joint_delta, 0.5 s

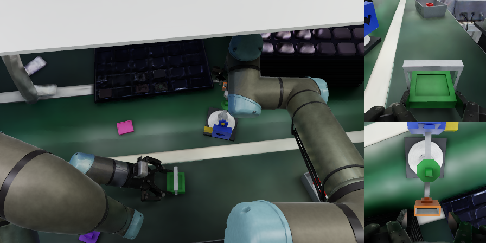R joints 82 -82 110 -135 -93 12, 591 -215 192, 28 -7 -96, 33 94 2, 64. L joints 61 -62 148 -202 -136 -125, 322 20 44, -8 -78 -62, -100 8 3, 67. Camera 72 2 1024, 43 -5 -90, -11 -99 0

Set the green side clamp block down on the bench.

R500500500500500500501 L505508503484498515490
